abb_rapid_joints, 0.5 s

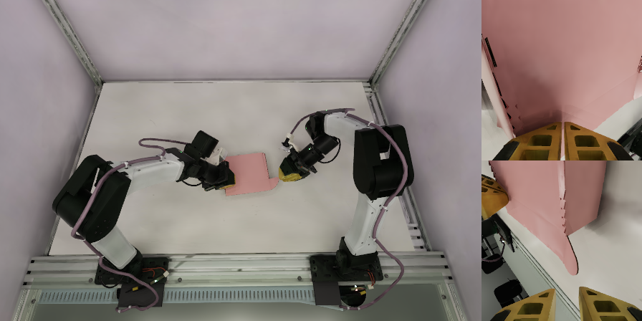R joints 8 114 74 -73 -47 -17, 261 -143 76, -37 68 -63, 9 -65 -76, 14. L joints -35 98 52 -17 30 -46, 254 20 52, 3 -64 -77, 4 -77 64, 0. Camera -112 -3 852, 49 -1 -87, -1 -100 0
T_ROB_R: MoveAbsJ [8.5,113.7,73.9,-72.5,-46.9,-16.7], vmax, fine, tool0;
T_ROB_R: g_MoveTo 14.3;
T_ROB_L: MoveAbsJ [-35.3,98.1,52.2,-16.7,29.9,-46.1], vmax, fine, tool0;
T_ROB_L: g_MoveTo 0.0;

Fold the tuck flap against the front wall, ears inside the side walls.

T_ROB_R: MoveAbsJ [9.0,108.7,70.8,-68.2,-45.6,-30.7], vmax, fine, tool0;
T_ROB_R: g_MoveTo 0.0;
T_ROB_L: MoveAbsJ [-35.6,96.4,54.6,-21.2,29.8,-46.6], vmax, fine, tool0;
